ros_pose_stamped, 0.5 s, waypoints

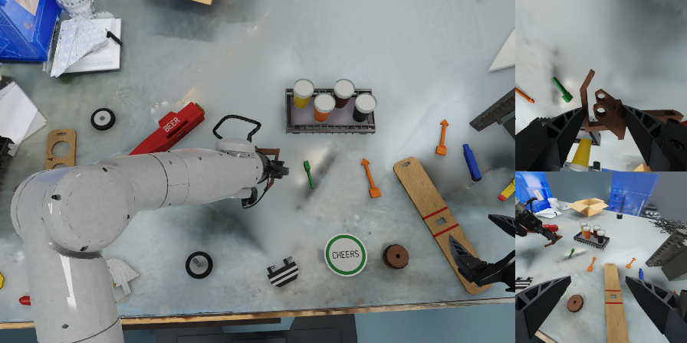R 261 -410 245, 75 30 -58, 39 -92 3, 89. L 480 -25 76, 35 -24 -90, 24 96 -16, 62. Camera 120 6 1026, 34 -2 -94, -5 -100 0
right_pose: {position: {x: 0.2607, y: -0.4099, z: 0.2446}, orientation: {x: -0.871, y: -0.184, z: -0.449, w: 0.079}}
right_gripper: {position: 0.0891}
left_pose: {position: {x: 0.4801, y: -0.0249, z: 0.0765}, orientation: {x: 0.101, y: 0.970, z: -0.105, w: 0.193}}
left_gripper: {position: 0.0617}

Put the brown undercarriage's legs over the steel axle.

left_pose: {position: {x: 0.5062, y: -0.0137, z: 0.1212}, orientation: {x: 0.248, y: 0.916, z: -0.145, w: 0.281}}
left_gripper: {position: 0.0206}
